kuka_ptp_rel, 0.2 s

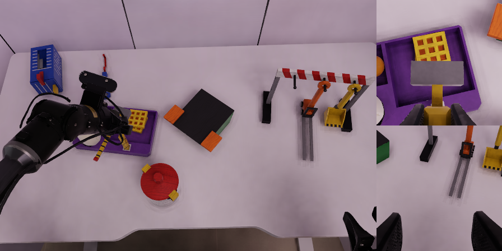R joints 3 -1 -29 4 65 -4, 97 -284 259, 86 13 -50, 13 -99 -3, 46. L joints -18 83 -57 0 39 2, 341 195 186, 45 -17 -88, -36 -93 -1, 16. Camera -6 7 850, 44 2 -90, -1 -100 -3

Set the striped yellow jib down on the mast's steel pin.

R: GRIP(46.2)
L: PTP_REL {A1 0.14, A2 0.33, A3 1.01, A4 -0.17, A5 -1.34, A6 0.30}
L: GRIP(0.0)
